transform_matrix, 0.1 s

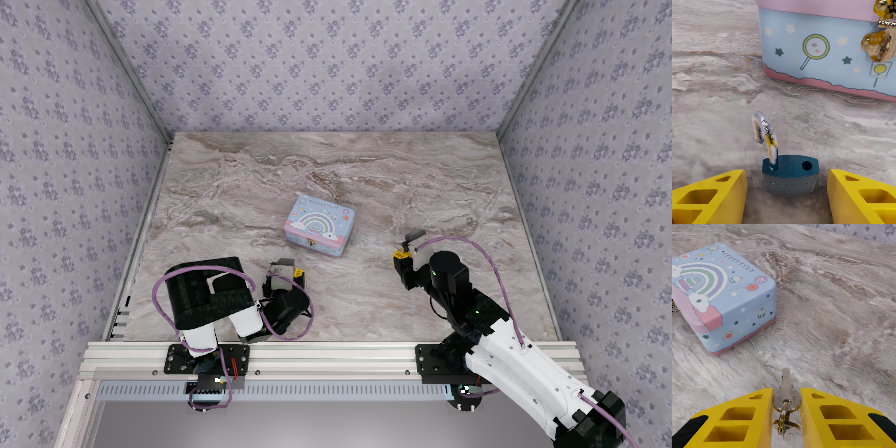R 220 -167 146, 78 44 -44, 49 -87 0, 13. L 228 123 12, 92 -7 -39, -7 -100 1, 42. Camera -164 -8 945, 50 0 -86, 0 -100 0
right matrix: 0.380 0.493 0.783 0.220 0.214 -0.870 0.444 -0.167 0.900 -0.002 -0.436 0.146; gripper: 0.013
left matrix: 0.389 -0.068 0.919 0.228 -0.013 -0.998 -0.068 0.123 0.921 0.015 -0.389 0.012; gripper: 0.042

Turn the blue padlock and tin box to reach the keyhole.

right matrix: 0.380 0.493 0.782 0.220 0.214 -0.870 0.445 -0.167 0.900 -0.002 -0.436 0.146; gripper: 0.008
left matrix: 0.531 -0.090 0.843 0.217 -0.062 -0.996 -0.068 0.124 0.845 -0.016 -0.534 0.017; gripper: 0.043
